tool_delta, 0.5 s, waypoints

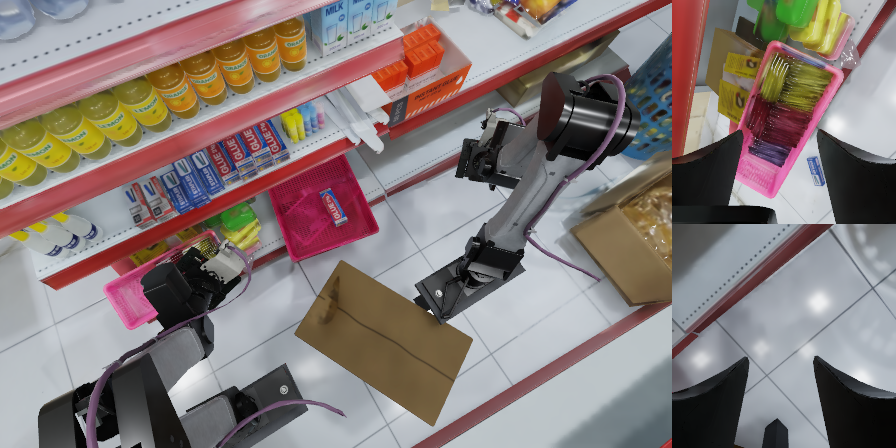R 373 829 462, 11 78 62, 98 0 -17, 61. L -306 749 160, -12 67 73, 70 58 -42, 70. Camera 1154, 0 94 34, 100 0 0

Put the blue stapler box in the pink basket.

R500500500500500500501 L310473456493497458501
